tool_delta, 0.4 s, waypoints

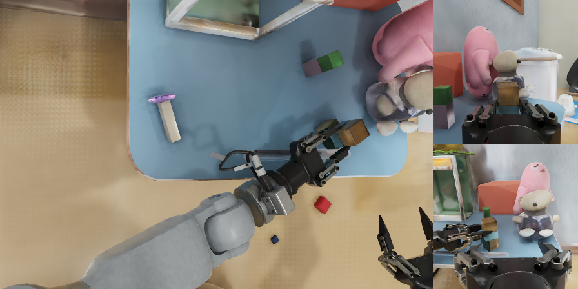R 615 598 -84, -10 29 95, 99 1 10, 97. L 535 651 59, 85 4 52, 52 -1 -85, 36. Camera 716, 39 92 5, 92 -39 0

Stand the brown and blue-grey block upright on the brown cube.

L499498500500500500527
